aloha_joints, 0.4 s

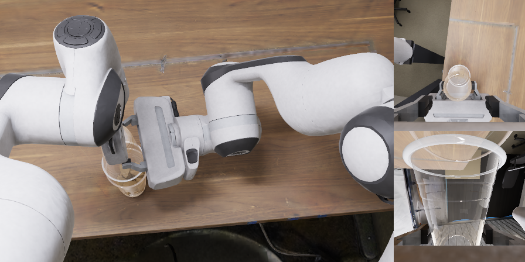R joints -19 35 43 -129 96 106 65, 418 144 233, -12 98 18, -99 -12 1, 70. L joints -5 -18 -8 -141 -4 122 -62, 422 151 317, -2 -1 -100, 99 12 -2, 78. Camera 4 39 1145, 43 -4 -90, -10 -99 0
[-0.083, -0.310, -0.140, -2.457, -0.071, 2.131, -1.075, 1.00, -0.330, 0.609, 0.758, -2.250, 1.677, 1.848, 1.137, 0.90]

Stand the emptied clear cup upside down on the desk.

[-0.064, -0.344, -0.160, -2.489, -0.060, 2.144, -1.082, 1.00, -0.330, 0.592, 0.758, -2.259, 1.682, 1.852, 1.137, 0.89]
